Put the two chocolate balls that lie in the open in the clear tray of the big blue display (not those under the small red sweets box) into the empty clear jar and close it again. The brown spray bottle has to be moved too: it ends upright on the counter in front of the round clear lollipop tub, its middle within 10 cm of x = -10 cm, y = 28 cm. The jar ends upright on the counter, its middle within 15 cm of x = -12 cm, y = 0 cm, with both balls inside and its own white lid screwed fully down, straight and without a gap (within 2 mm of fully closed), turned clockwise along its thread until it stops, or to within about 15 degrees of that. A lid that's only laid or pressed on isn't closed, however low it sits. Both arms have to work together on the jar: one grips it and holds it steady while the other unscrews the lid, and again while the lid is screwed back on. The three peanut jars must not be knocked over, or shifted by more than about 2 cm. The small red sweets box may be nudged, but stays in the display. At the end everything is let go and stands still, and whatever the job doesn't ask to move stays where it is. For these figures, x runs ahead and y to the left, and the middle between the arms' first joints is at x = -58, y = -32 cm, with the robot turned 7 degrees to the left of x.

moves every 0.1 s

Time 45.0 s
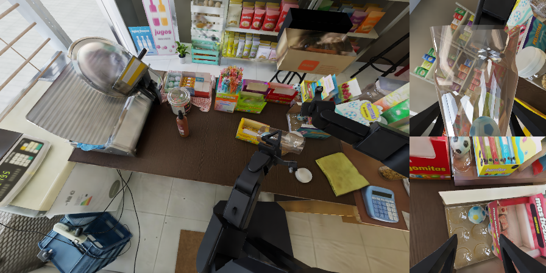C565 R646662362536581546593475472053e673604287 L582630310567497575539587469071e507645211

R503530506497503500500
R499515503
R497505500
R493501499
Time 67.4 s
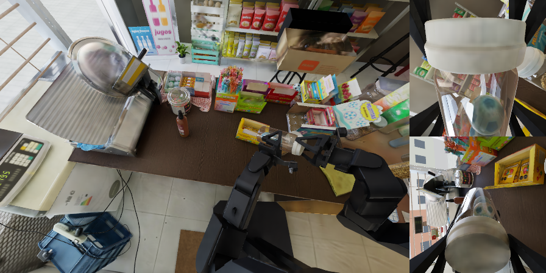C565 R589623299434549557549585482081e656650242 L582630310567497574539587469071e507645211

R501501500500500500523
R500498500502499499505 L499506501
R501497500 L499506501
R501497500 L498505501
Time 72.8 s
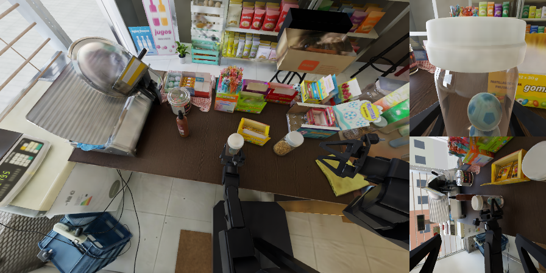C565 R601615289434549557549585482094e662647246 L543671319515496599599500485071e527652197

L500502499499500500530
L500502499499500500530
L500500500500500500526
L497490502503500501507
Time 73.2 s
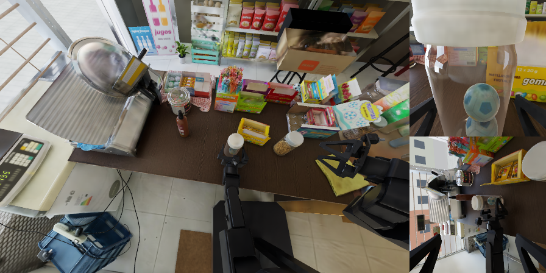C565 R601615289434549557549585482094e662647246 L544674319515500599599500485098e528653197

L496490501
L496493501
L496493501
L496494494
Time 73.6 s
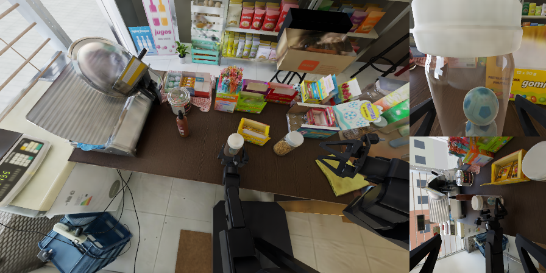C565 R601615289434549557549585482094e662647246 L544672319515498599599500485099e528652196

L496494487
L494494474
L491495464
L489493462
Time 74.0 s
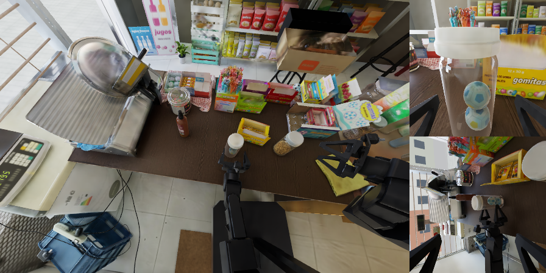C565 R601615289434549557549585482094e662647246 L544670309516498599599500484099e527650188

L489490464
L490491473
L492493480
L493496490
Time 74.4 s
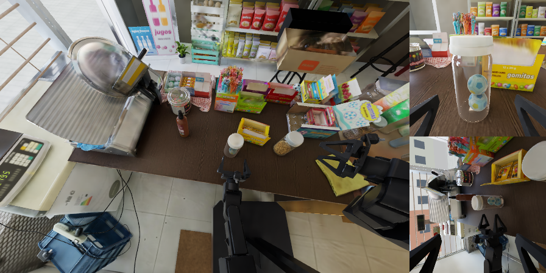C565 R601615289434549557549585482094e662647246 L542667300516498599599500484099e526647179

L493497495
L493500498
L494500498
L494501498
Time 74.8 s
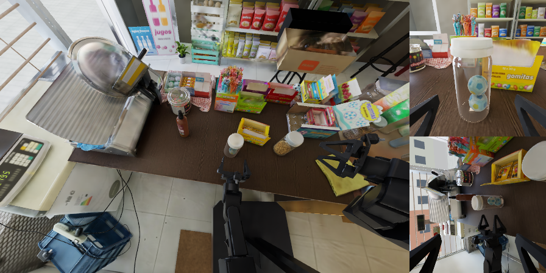C565 R601615289434549557549585482094e662647246 L542667300516497599599500484099e526647178

L494501498
L495501498
L497501498
hold
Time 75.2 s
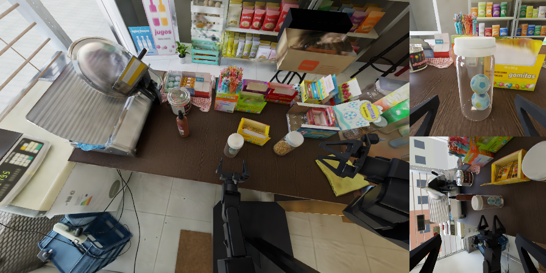C565 R601615289434549557549585482094e662647246 L540667299515498599599501485099e525647178

hold
hold
hold
hold
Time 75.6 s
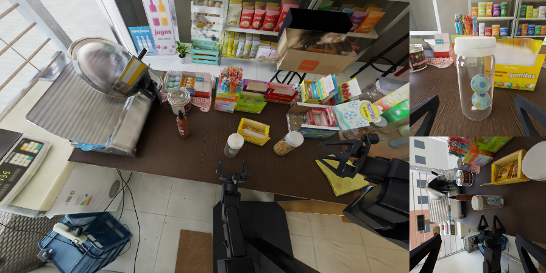C565 R601615289434549557549585482094e662647246 L540667299515498599599501485099e525646178

hold
hold
hold
hold
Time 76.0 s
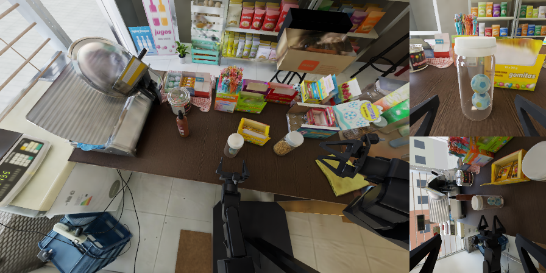C565 R601615289434549557549585482094e662647246 L540667299515498599599501485099e525646178

hold
hold
hold
hold
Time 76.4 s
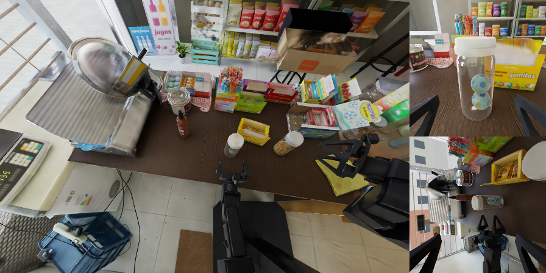C565 R601615289434549557549585482095e662647246 L540667299515498599599501485099e525646178

done
